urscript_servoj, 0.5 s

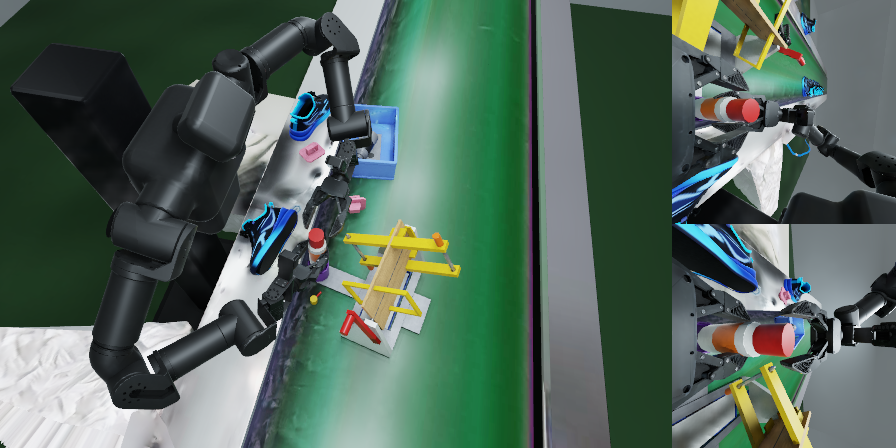R joints 13 -52 34 -126 -19 5 27, 253 16 136, 20 92 -33, 98 -21 -1, 52. L joints 88 114 48 -122 49 -17 -29, 254 23 218, -16 -92 -35, -99 16 1, 71. Camera 441 -513 1197, -13 50 -86, 97 24 -1
servoj([0.2326, -0.9064, 0.6017, -2.1983, -0.3271, 0.0854, 0.4761]) # right
rq_move(132) # right
servoj([1.5311, 1.9891, 0.8375, -2.1228, 0.8637, -0.3003, -0.5099]) # left
rq_move(87) # left

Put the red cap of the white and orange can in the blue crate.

rq_move(229) # right
servoj([1.5493, 2.0286, 0.8431, -2.1207, 0.8688, -0.2905, -0.4731]) # left
rq_move(89) # left
